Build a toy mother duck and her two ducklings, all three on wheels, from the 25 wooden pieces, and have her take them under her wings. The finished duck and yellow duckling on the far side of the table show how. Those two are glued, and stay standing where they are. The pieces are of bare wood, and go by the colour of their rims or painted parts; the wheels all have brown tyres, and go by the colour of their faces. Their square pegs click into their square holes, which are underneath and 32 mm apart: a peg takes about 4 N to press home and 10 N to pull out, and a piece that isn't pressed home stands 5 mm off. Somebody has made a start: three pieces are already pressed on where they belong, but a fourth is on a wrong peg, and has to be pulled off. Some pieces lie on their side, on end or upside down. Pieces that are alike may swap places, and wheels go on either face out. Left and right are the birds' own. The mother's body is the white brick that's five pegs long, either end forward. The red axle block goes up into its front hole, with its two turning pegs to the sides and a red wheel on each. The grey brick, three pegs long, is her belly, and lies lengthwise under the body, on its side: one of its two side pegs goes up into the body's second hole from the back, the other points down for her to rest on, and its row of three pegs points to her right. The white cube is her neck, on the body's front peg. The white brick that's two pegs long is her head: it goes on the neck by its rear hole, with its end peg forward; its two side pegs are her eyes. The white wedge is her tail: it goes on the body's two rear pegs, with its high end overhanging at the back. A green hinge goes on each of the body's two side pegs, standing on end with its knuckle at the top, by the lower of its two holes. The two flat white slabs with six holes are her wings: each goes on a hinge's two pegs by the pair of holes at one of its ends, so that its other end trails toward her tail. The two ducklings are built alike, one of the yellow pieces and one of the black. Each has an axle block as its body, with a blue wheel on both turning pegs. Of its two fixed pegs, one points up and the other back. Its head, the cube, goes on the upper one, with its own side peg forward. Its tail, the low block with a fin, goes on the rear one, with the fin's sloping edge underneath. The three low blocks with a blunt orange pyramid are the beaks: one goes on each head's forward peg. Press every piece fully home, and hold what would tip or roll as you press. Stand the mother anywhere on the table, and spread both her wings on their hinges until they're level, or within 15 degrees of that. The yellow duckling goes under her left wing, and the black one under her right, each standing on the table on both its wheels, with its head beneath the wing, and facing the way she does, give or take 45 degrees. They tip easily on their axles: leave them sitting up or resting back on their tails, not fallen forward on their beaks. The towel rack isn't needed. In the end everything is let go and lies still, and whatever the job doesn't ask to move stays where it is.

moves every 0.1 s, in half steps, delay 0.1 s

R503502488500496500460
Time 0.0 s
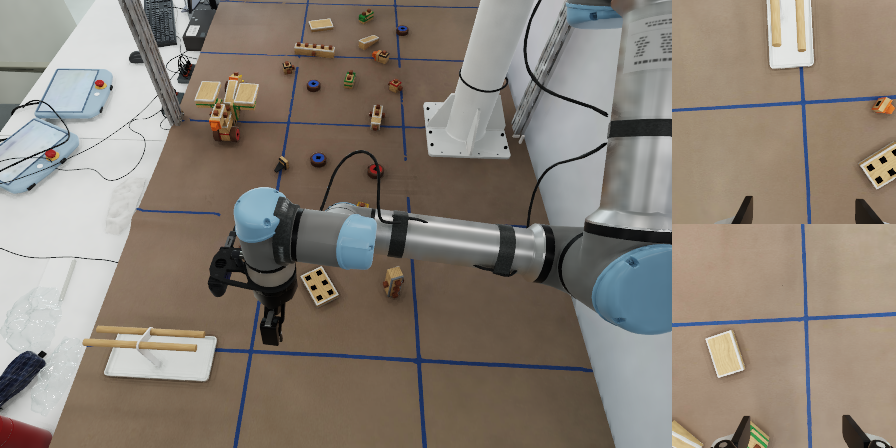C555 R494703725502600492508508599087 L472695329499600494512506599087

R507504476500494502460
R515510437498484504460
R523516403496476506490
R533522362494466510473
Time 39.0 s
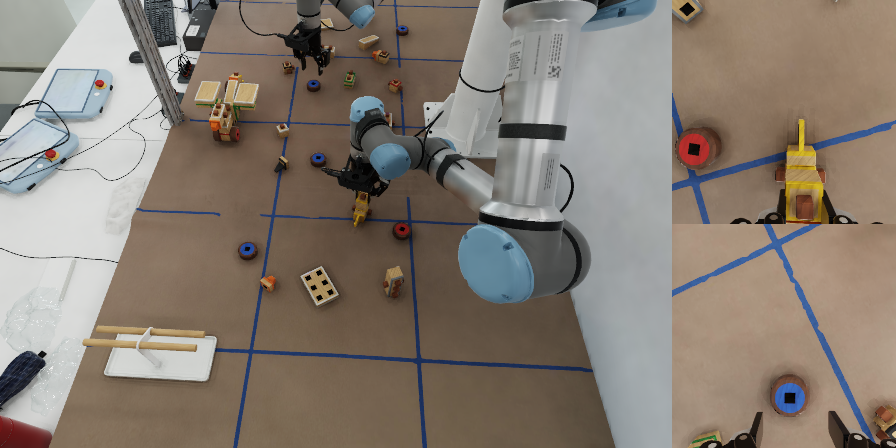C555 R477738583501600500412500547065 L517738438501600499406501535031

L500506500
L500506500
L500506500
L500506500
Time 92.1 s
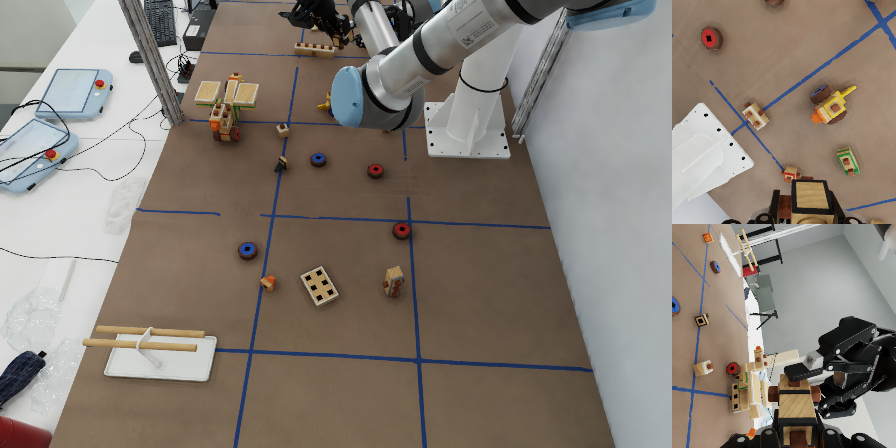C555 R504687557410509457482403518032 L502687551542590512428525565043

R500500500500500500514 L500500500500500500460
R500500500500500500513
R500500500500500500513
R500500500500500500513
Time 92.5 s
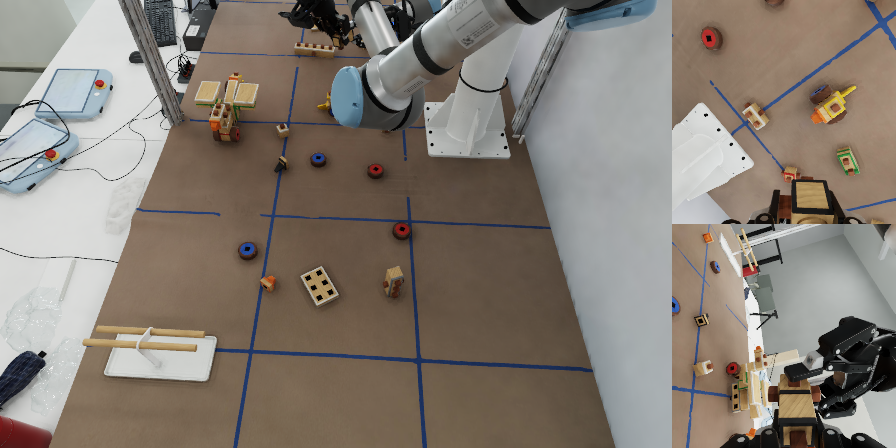C555 R504687557410509457482403518033 L502687551542590512428525565043

R504500502500500500510
R508500504
R523498511
R537498516
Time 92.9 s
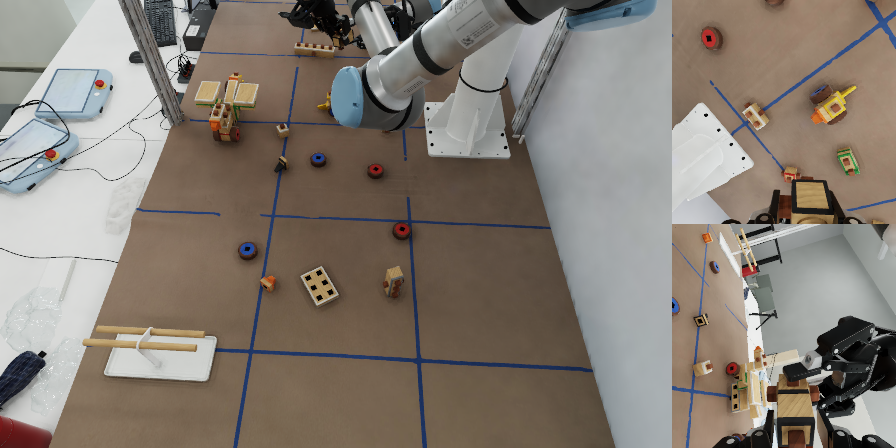C555 R504687557410509457482403518045 L503687551542590512428525565043

R557494527
R576492536
R574490548502496496500 L495502488502506500490
R569488557502492492500 L489506477502512500490
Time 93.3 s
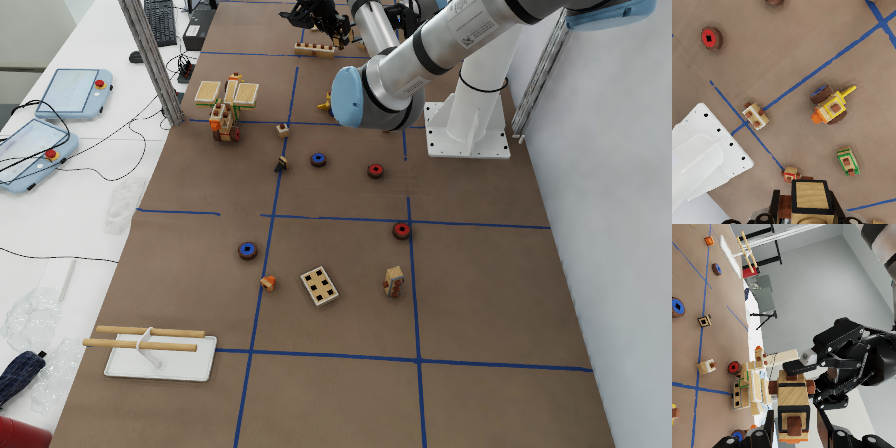C555 R511686561410509457482403518045 L503687551542590512428525565043

R549488554503490488500 L473516441504528498490
R530490549503488488500 L459524408506544498490
R518494531502490490500 L442534371508562496490
R509496520502492492500 L430542341508578496490
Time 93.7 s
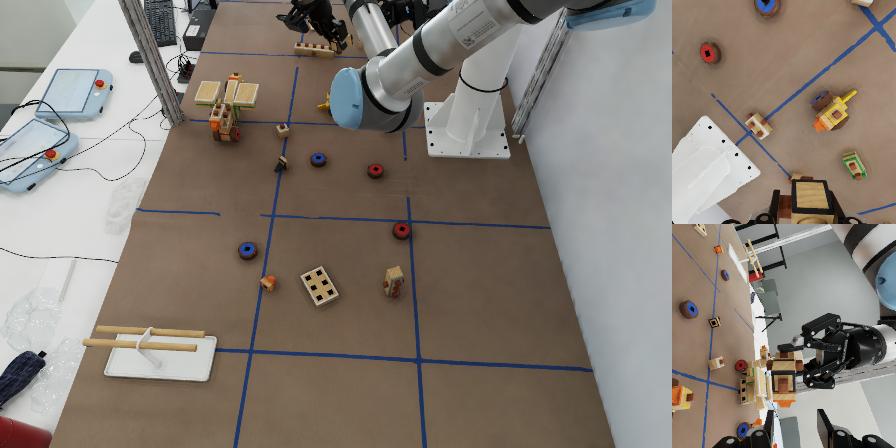C555 R516684566412513454478404517045 L500689545543590509435524573043

R504498510500496496500 L421548322510586496490
R502500506 L417550310510592494490
L414552304510596494490
L412552302510598494490
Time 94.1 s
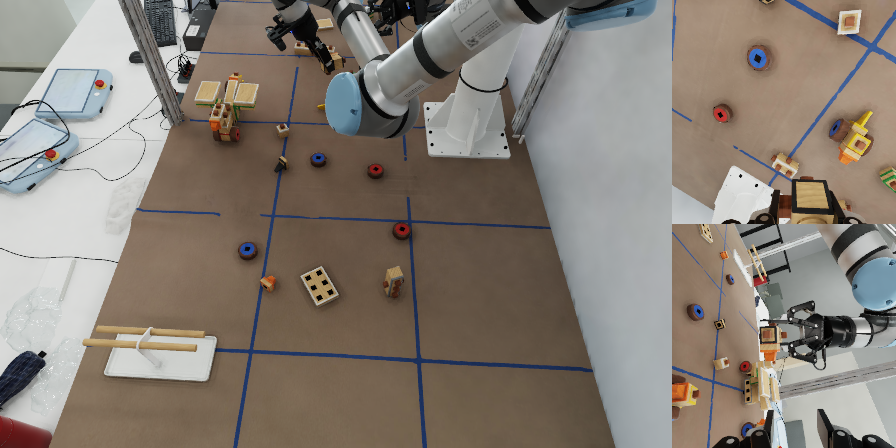C555 R517684568414515452475405516045 L491695525546589497464522591043

L412552300510598494490
L410552300510598494490
L410552300510598494490
L410552300510598494490
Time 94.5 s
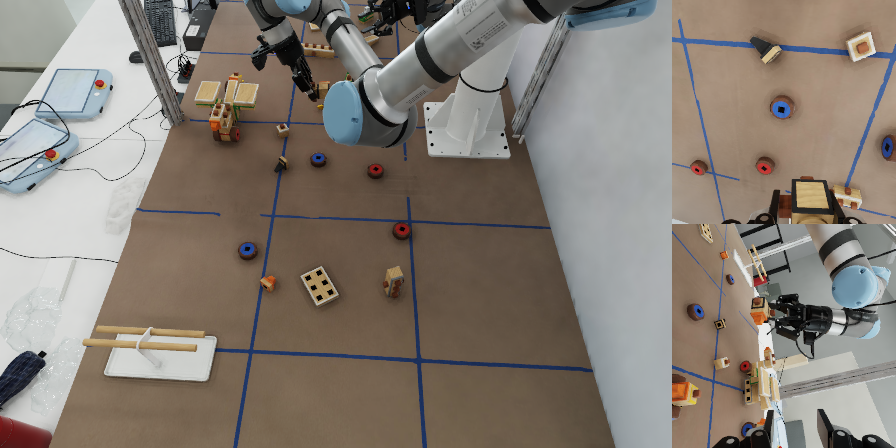C555 R517684568414515452475405516045 L480702499543588480510517598043

L410552300510598494490
L410550302510598494490
L408550302510598494490
L408550304510598494490
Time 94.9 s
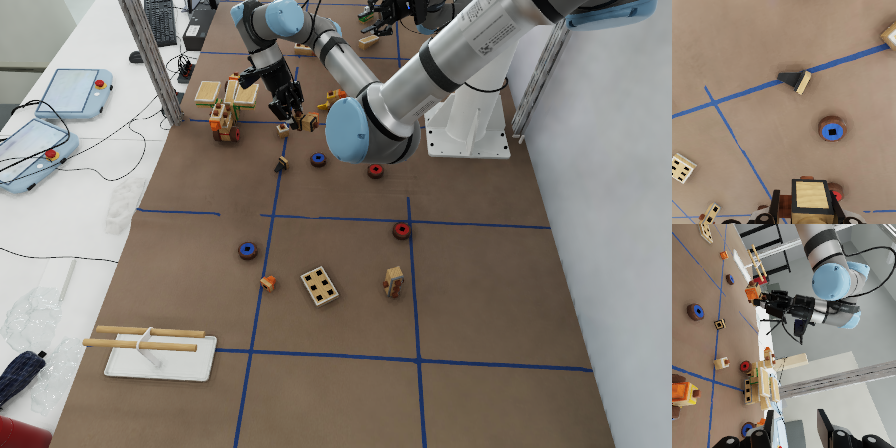C555 R517684568414515452475405516045 L471708478536588469544513589043

L408550304510598494490
L408550304510598494490
L408550304510598494490
L408552304510598496490
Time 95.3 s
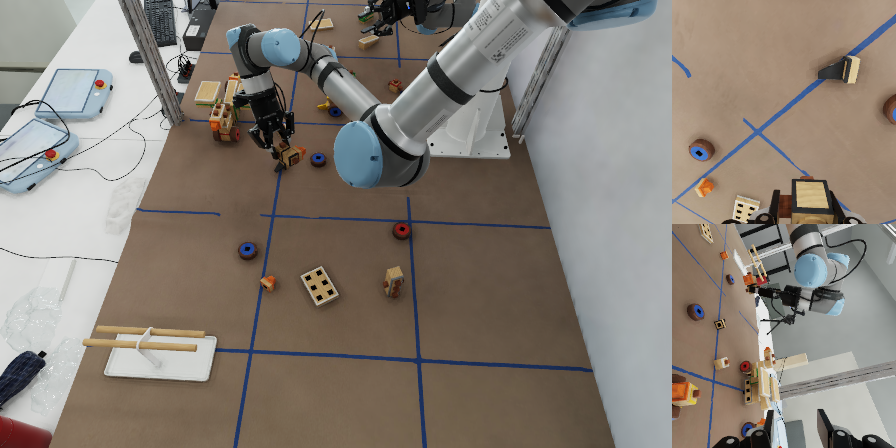C555 R517684568414515452475405516045 L460715454524589461576508564043

L408552304510598496490
L408550306510598496490
L411552310510596496490
L413552314510594496490
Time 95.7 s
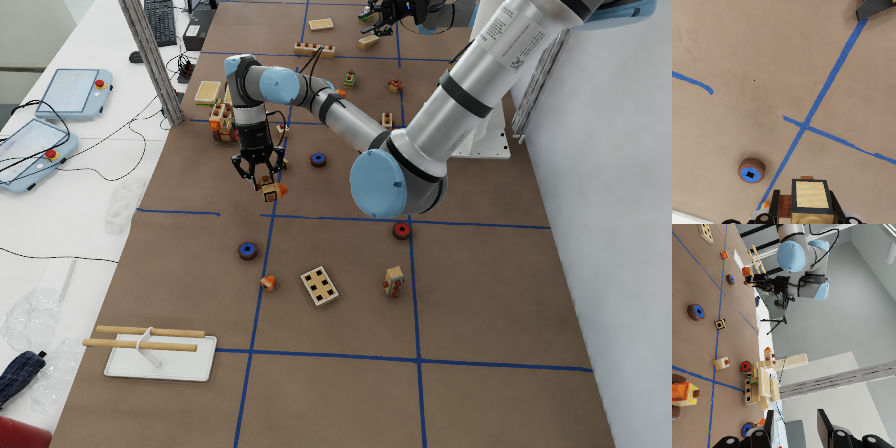C555 R517684568414515452475405516045 L448722428507591458597503524043

L424554334510584496490
L431556351508576496490
L448554386506556496490
L464554418504540498490
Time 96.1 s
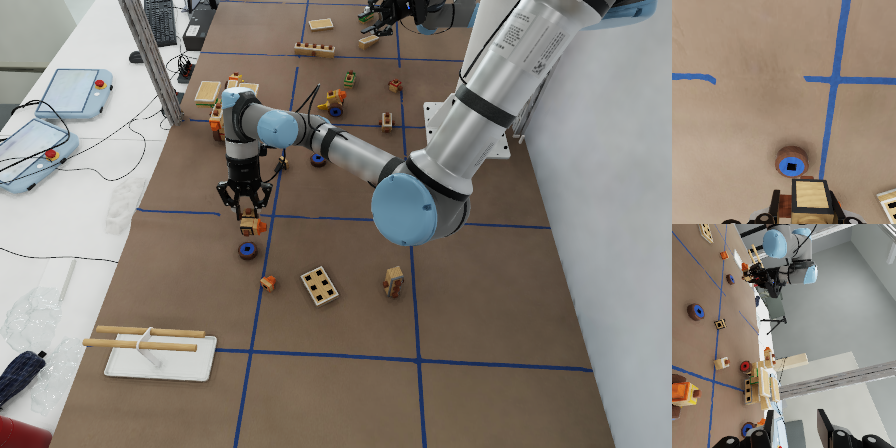C555 R517684568414515452475405516045 L439728411496592461600501493043

L477544449502524500490
L487534471500514500490
L491522484500506500490
L496512492
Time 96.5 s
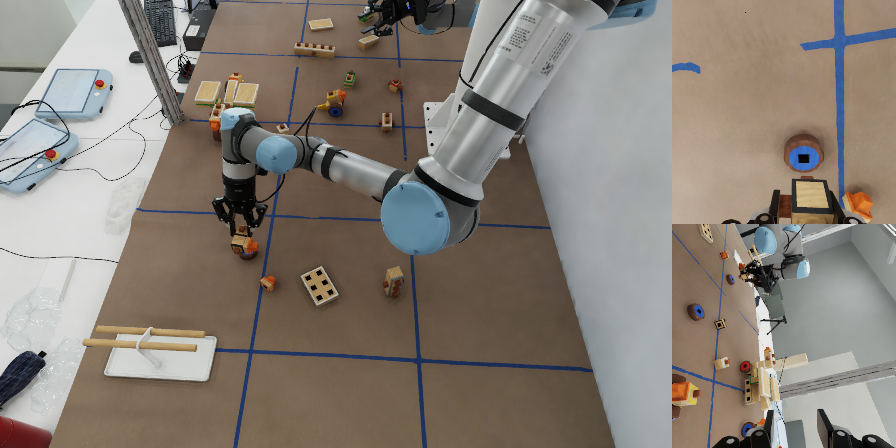C555 R517684568414515452475405516045 L436734403492593463598501480043

L498508498
L500504500
hold
hold
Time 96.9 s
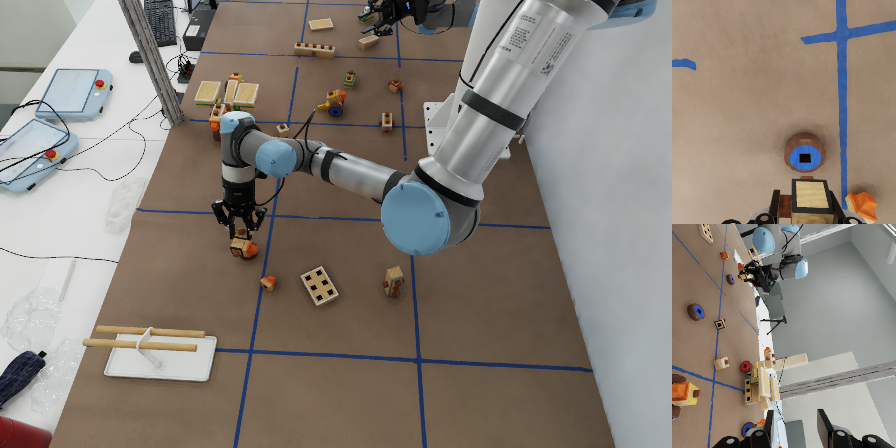C555 R517684568414515452475405516045 L436735402492592463598500479043

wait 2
L500506502
L500514502500498500490
L500522502500496500490
L502528502502494502490
L502528502502494502490
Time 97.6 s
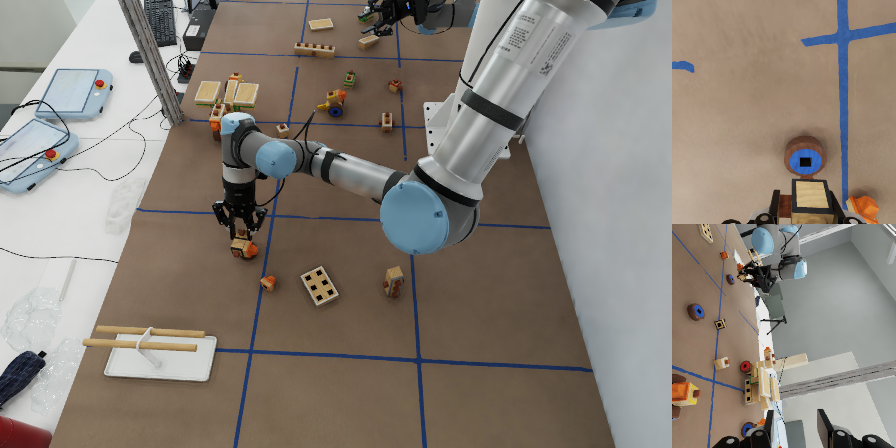C555 R517684568414515452475405516045 L436737403492593463598500480043

L502528500502494502490
L502522500
L500518500
L500512500
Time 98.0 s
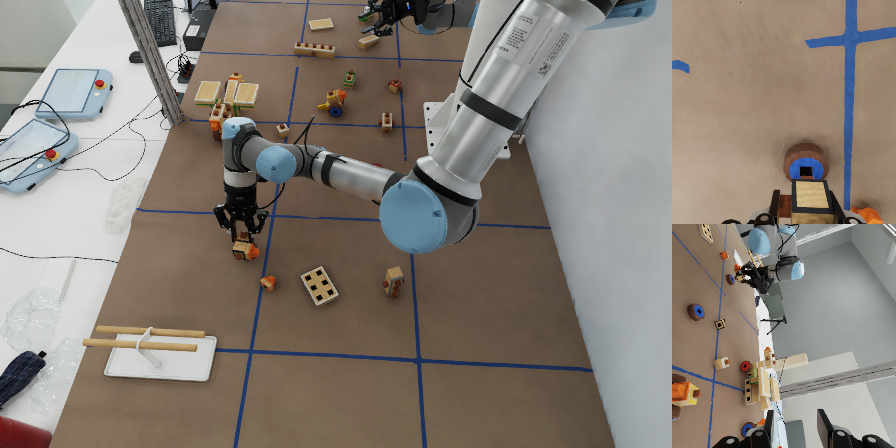C555 R517684568414515452475405516045 L436740403492593463598501482043

L500506500
hold
hold
hold
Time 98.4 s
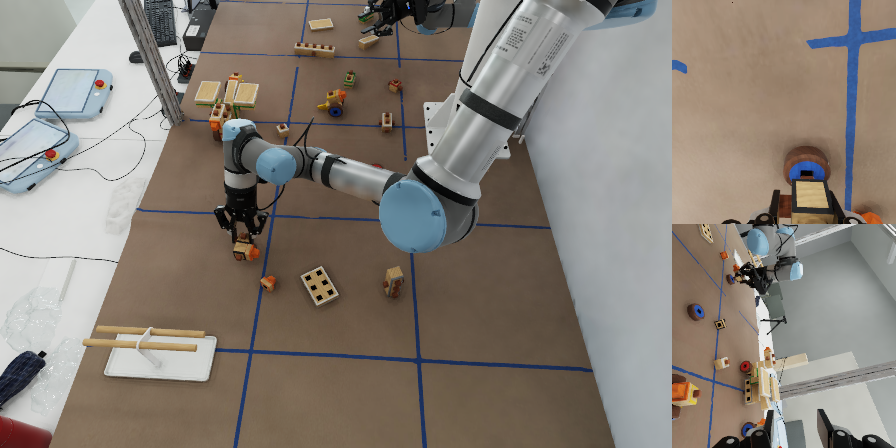C555 R517684568414515452475405516045 L436741403492593464598501483043

hold
L500502500
L500504500500504498490
L500506500500506498490
L500506500500508498490
L500506500500506498490
L502506498
L502506498
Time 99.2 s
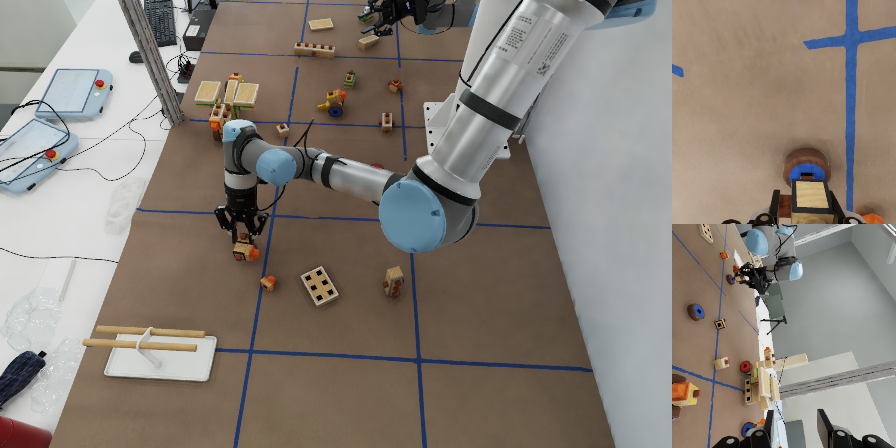C555 R517684568414515452475405516045 L436742403492593464598501480043

L502508498
L502506498
L502506498
L500506498
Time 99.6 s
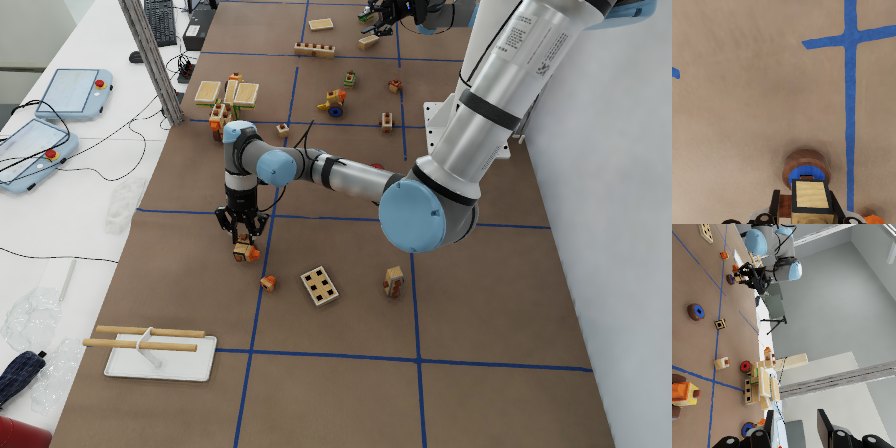C555 R517684568414515452475405516045 L436742403492593464598500480043

L500504498
L500504498
L500504498
L500504500
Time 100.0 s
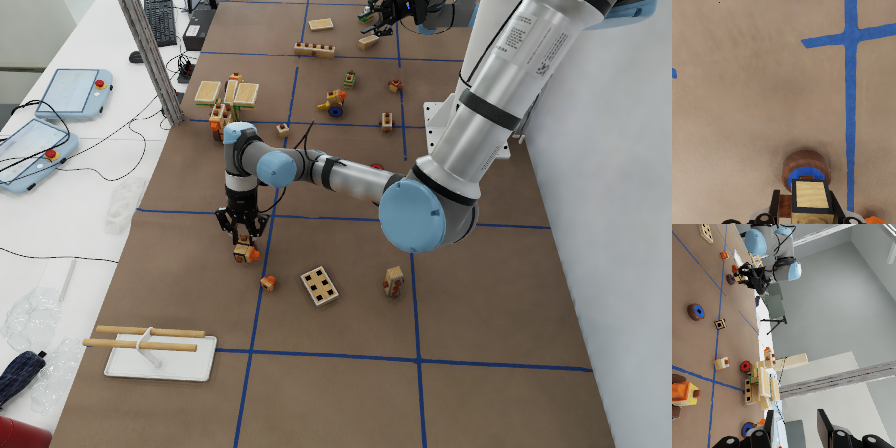C555 R517684568414515452475405516045 L436743403492593464598500480043

L500506500
L500500500
hold
L502498498
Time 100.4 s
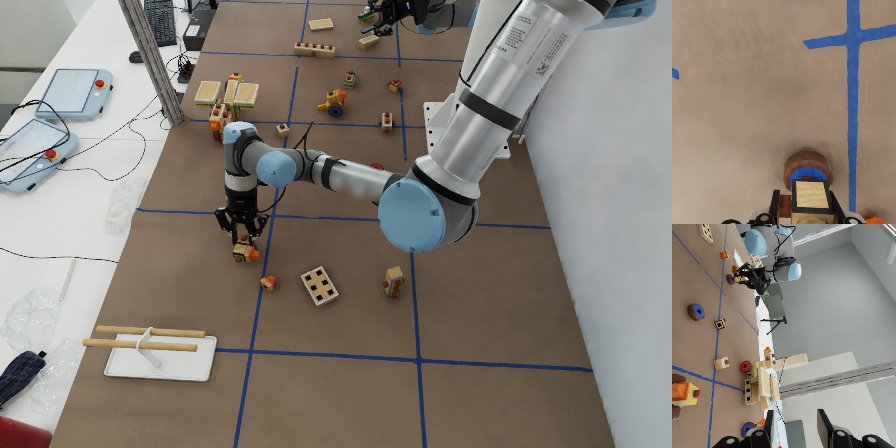C555 R517684568414515452475405516045 L436743403492593464598501479043

L502496498
L502496498
L502490498
L502484498
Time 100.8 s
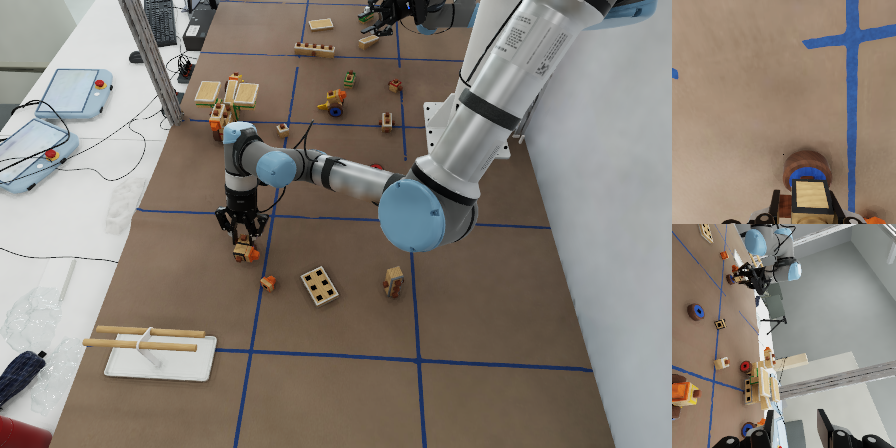C555 R517684568414515452475405516045 L436743403492593464598500479043

L502484496500496500490
L502484494500494502490
L502488494498492502490
L502492494498492502490
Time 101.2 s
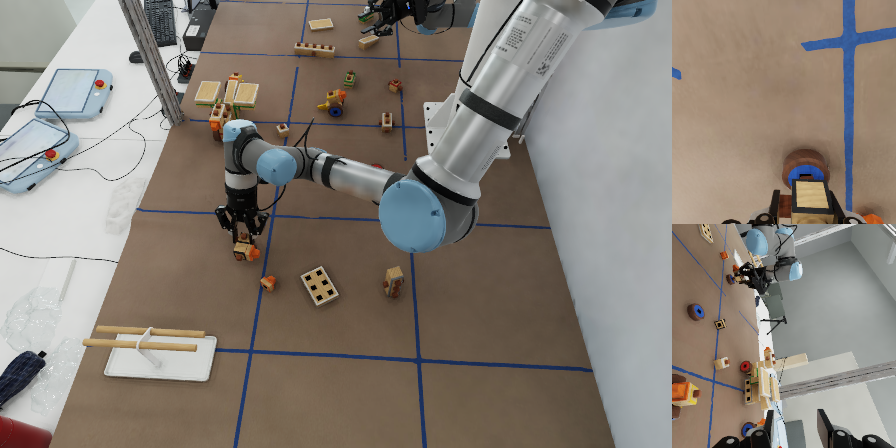C555 R517684568414515452475405516045 L436742403492593464598500480043

L500494494
L500494494
L498496496
L498496498
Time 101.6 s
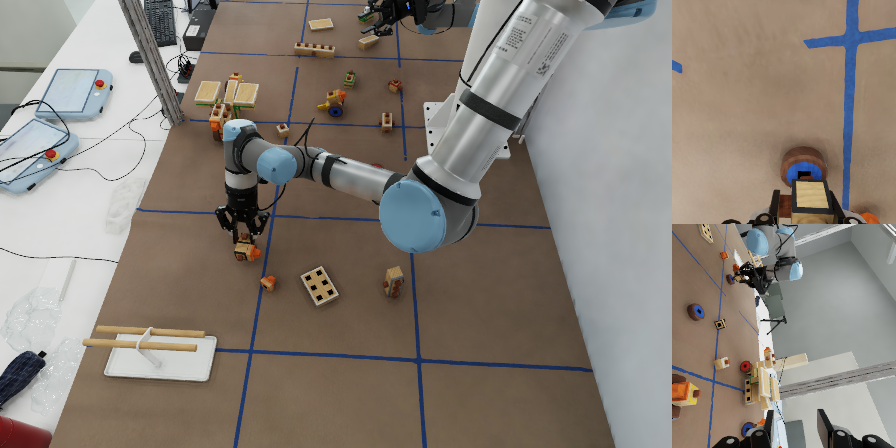C555 R517684568414515452475405516045 L437741403493593463599501483043

L498496498
hold
hold
hold
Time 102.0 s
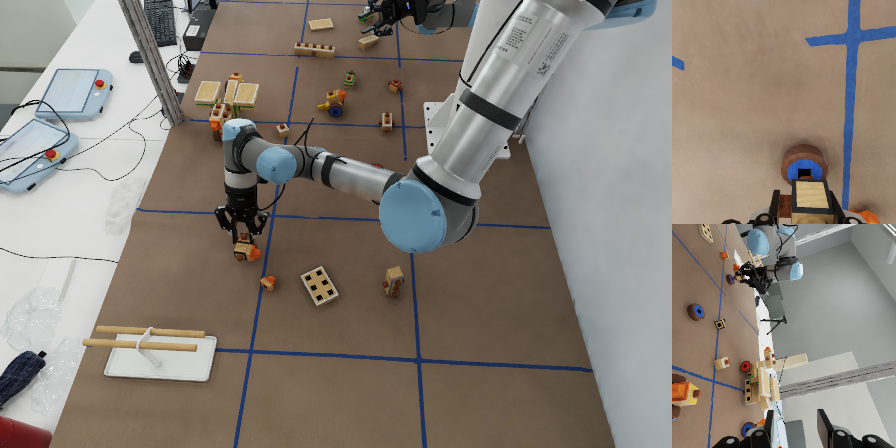C555 R517684568414515452475405516045 L436741403493592463599501484043

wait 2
L500504500
L500506500502502500490
L500508502
L500508500
L500510500
L502510498502502500490
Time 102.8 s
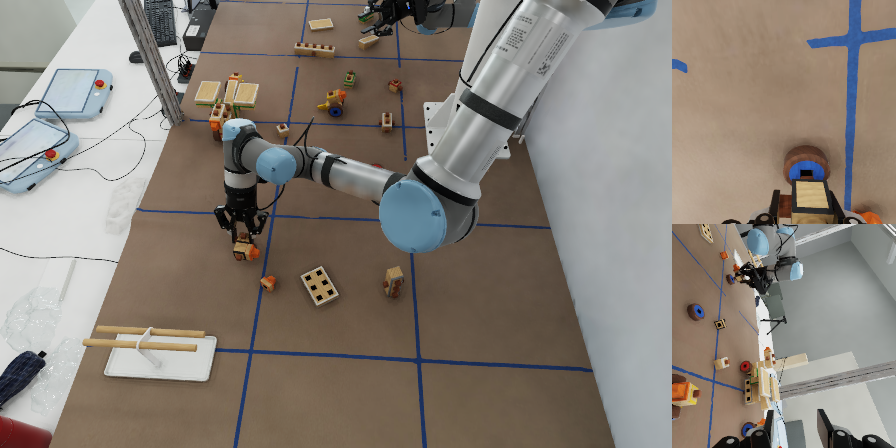C555 R517684568414515452475405516045 L436741403492593463598502483043

L502510498
L502510500
L504510498
L504510498
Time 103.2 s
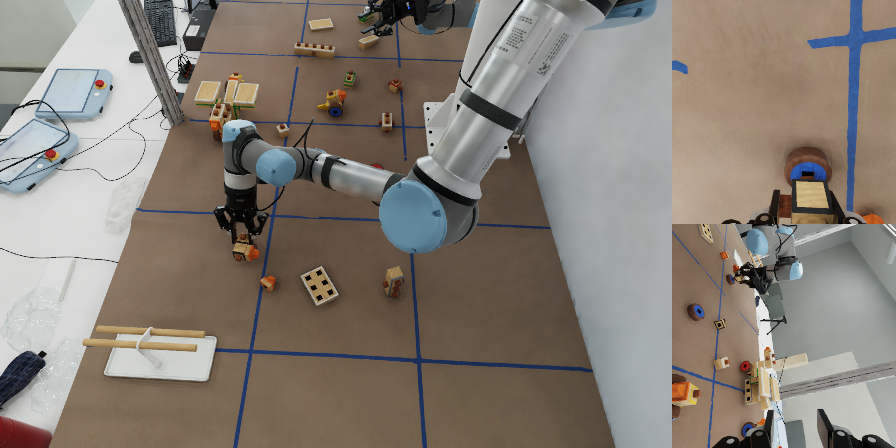C555 R517684568414515452475405516045 L436741403492593464598502482043

L504510498
L504510498
L504510498
L504510500
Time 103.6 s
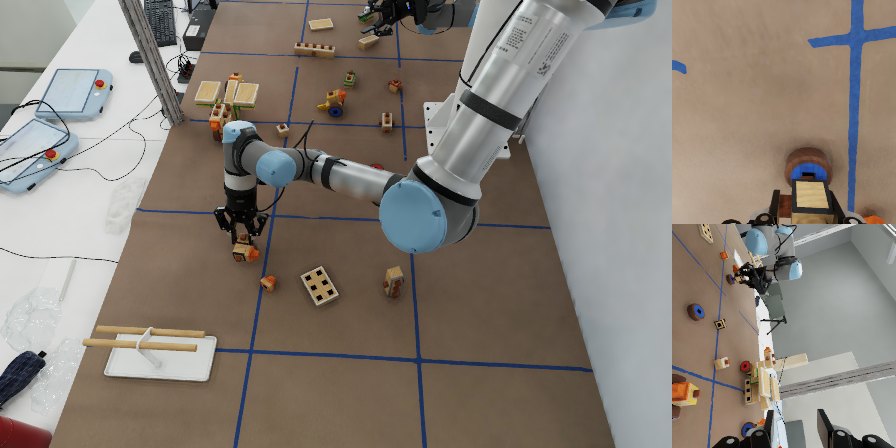C555 R517684568414515452475405516045 L435742403491593464598502482043

L504510500
L504510502
L504510502
L504510502
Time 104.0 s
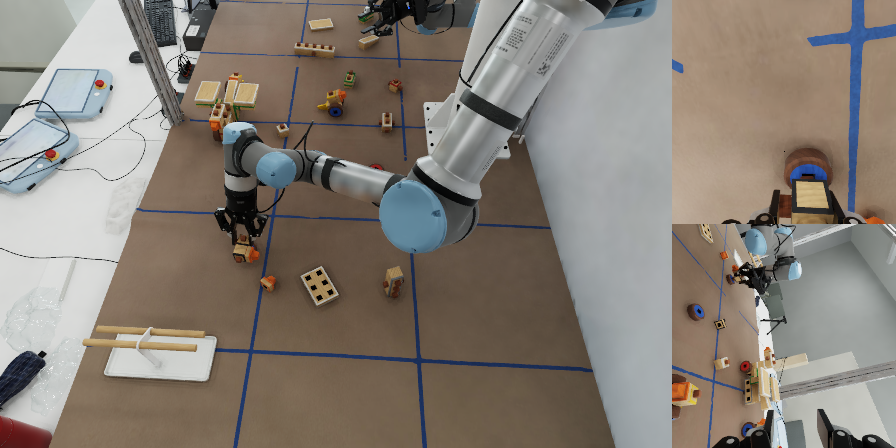C555 R517684568414515452475405516045 L436743403492593464598502482043

L504510502
L502510502
L502510502
L500500500
L500500500
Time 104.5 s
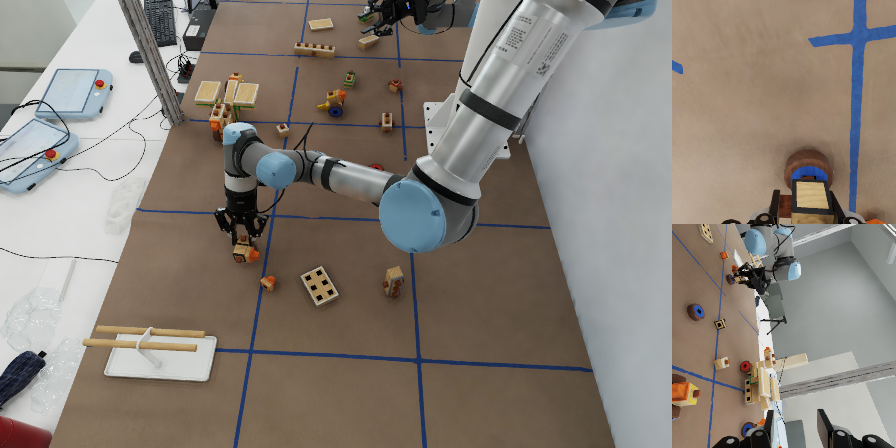C555 R517684568414515452475405516045 L435743403491593464598502482043

L502498500
L502496500
L502496500
hold
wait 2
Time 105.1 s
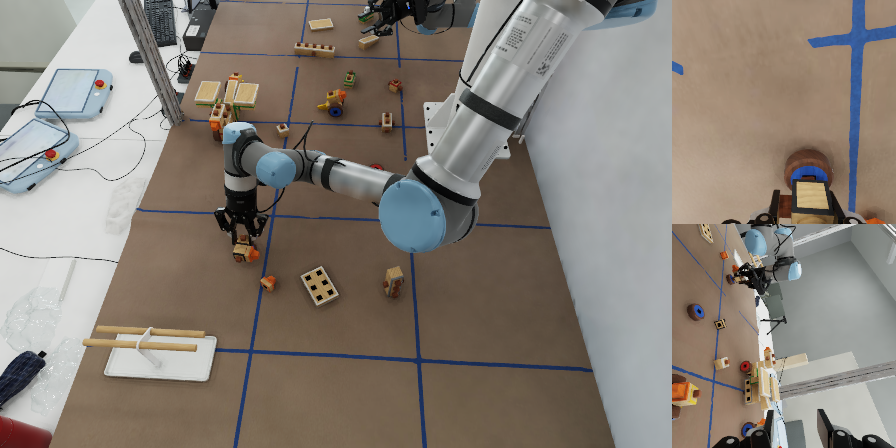C555 R517684568414515452475405516045 L435743403492593464598502482043

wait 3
L502502498500502502490
L502502498500506502490
L502504500500508504490
L502504500500512504490
L504508502500510502490
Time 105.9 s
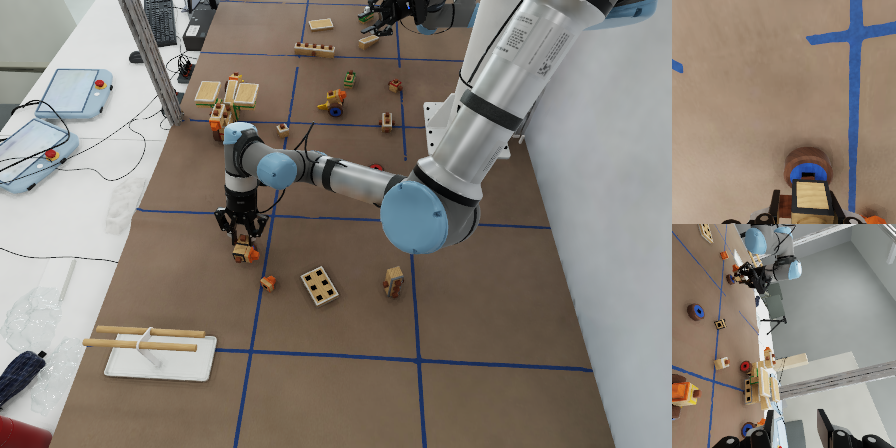C555 R517684568414515452475405516045 L436742402490593465598503480043

L506508504500508502490
L504508504
L502508506
L500508506
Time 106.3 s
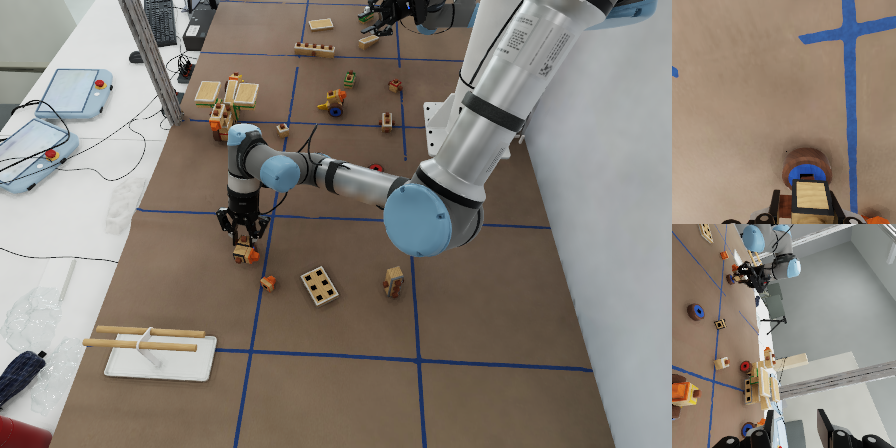C555 R517684568414515452475405516045 L436743402488593465597504477043

L498508506
L498508502
L500508500
L502508498
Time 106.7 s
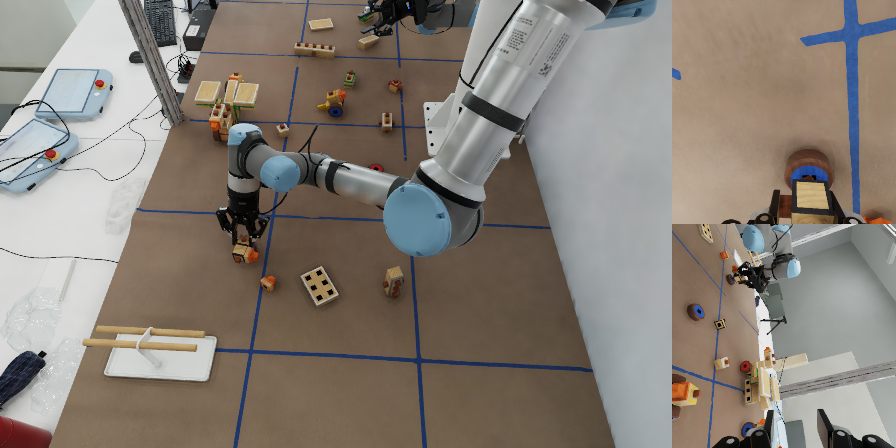C555 R517684568414515452475405516045 L435743403488593465597504477043

L506506498
L506506500
L504504500
L504504500
L504504500
L504504500
L504504500
L504504500
L504504500
L500500500
hold
hold
L500498500
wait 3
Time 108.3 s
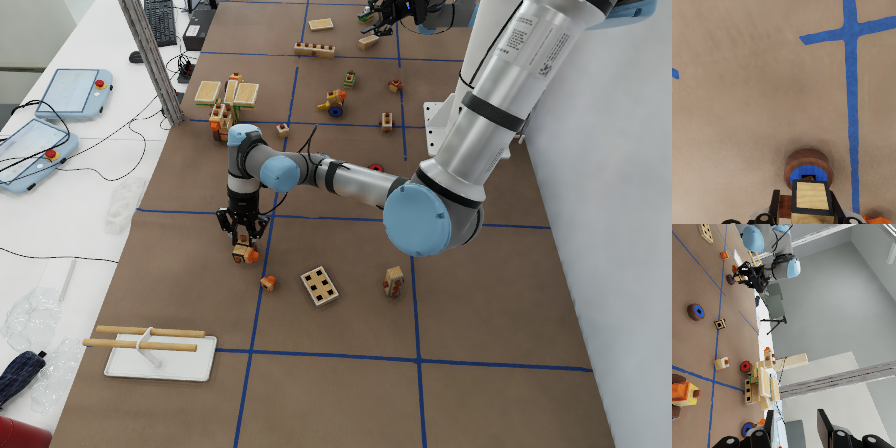C555 R517684568414515452475405516045 L436743402488593465597504476043

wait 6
L500496500
L500490500
L502490502500524502490
L502488506500548502490
L504492504500558502490
L504498506500560502490
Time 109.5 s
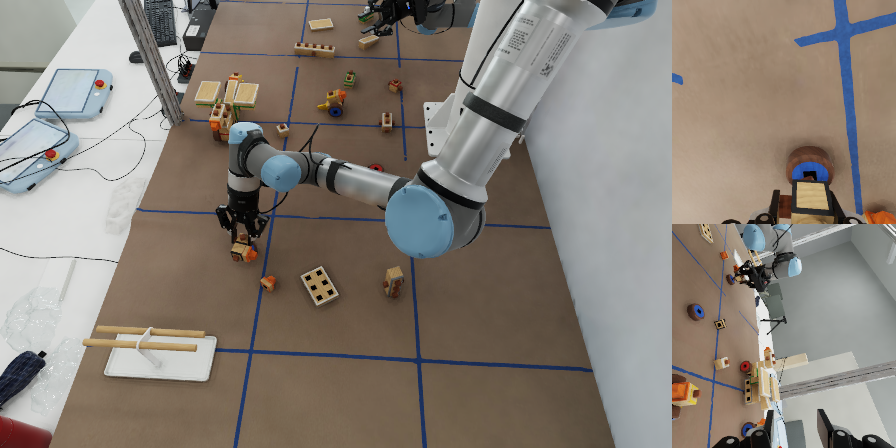C555 R517684568414515452475405516045 L435741403485593466595504469043

L506500506500544500490
L504502504500528500490
L504502502500516500490
L504502502500508500490
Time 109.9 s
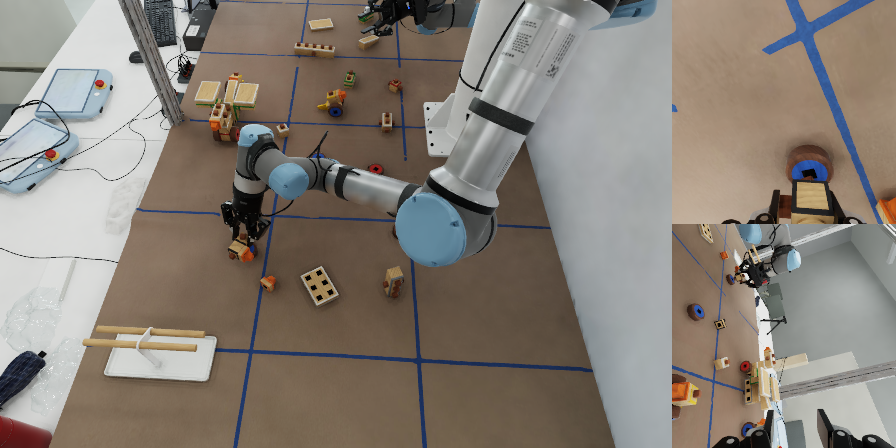C555 R517684568414515452475405516045 L435741403478593470587505451043

L504502502
L502504502
L502504502
hold
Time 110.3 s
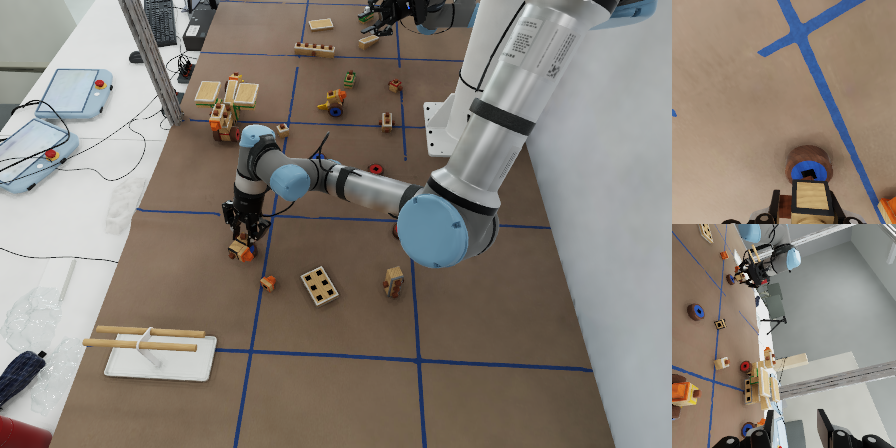C555 R517684568414515452475405516045 L436741403477593471586505449043

hold
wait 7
L500500500500508500490
L500500500500518500490
L500502500500518500490
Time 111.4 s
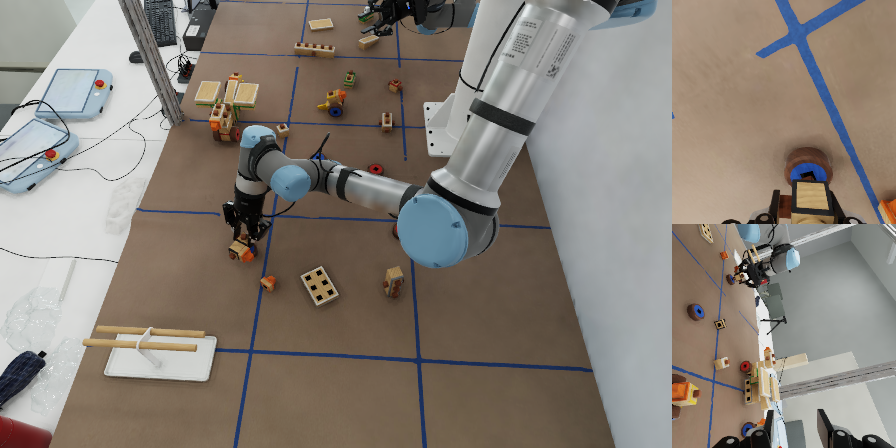C555 R517684568414515452475405516045 L436742403477593471585504447043

L502504500500514500490
L502504502502510500490
L502506502
L500506502
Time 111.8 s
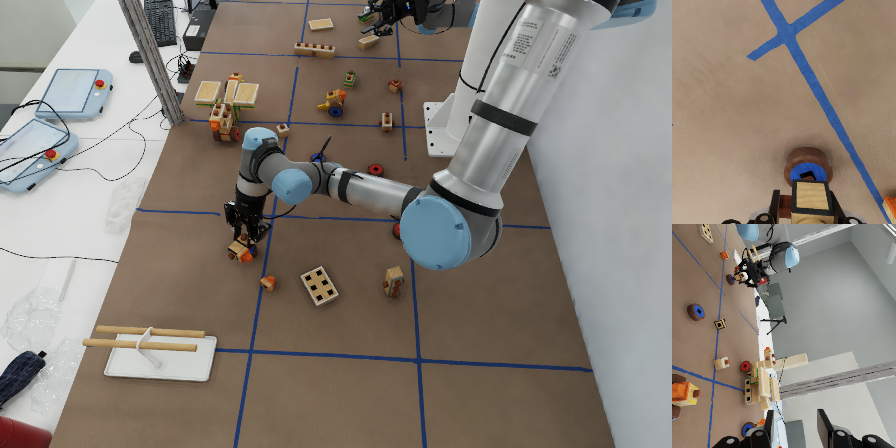C555 R517684568414515452475405516045 L436742403475593472582505443043

L502506502
L502506500
L502506500
L502506500
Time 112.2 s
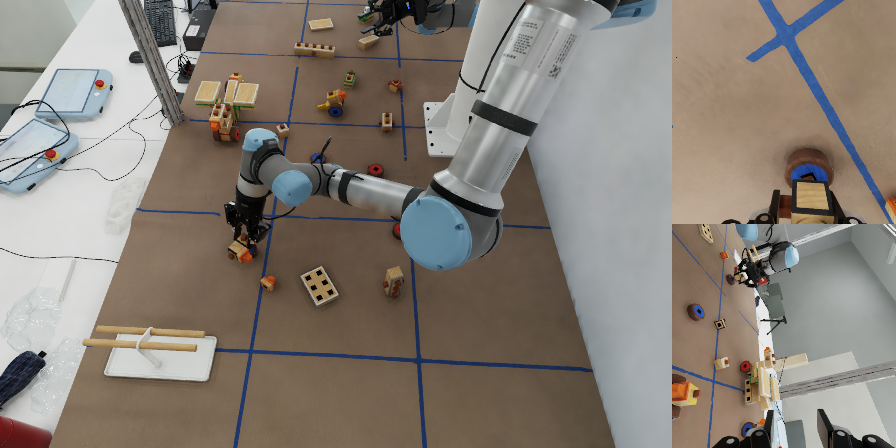C555 R517684568414515452475405516045 L436742403475593473581505442043

L502506500
L502506500
L502506500
L500506502
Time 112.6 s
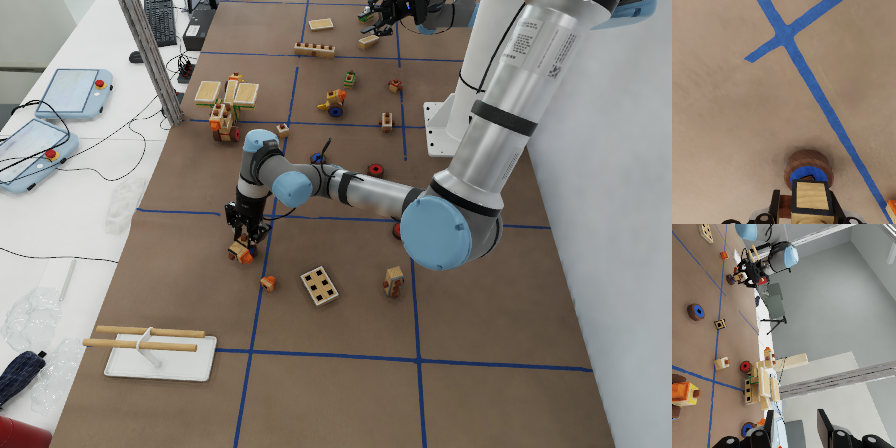C555 R517684568414515452475405516045 L436743403475593473581505442043

L500506502
L500506502
L500506502
L498504502
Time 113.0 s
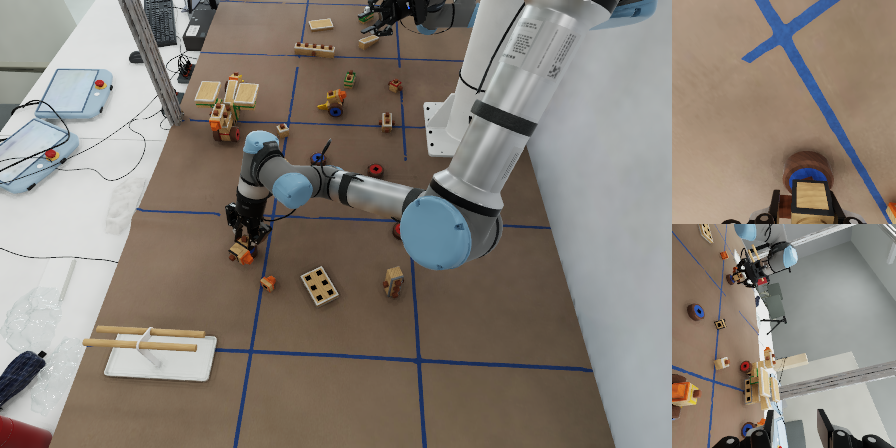C555 R517684568414515452475405516045 L436744403475593473581505442043

L498504502
L498504502
L498504502
L498504502
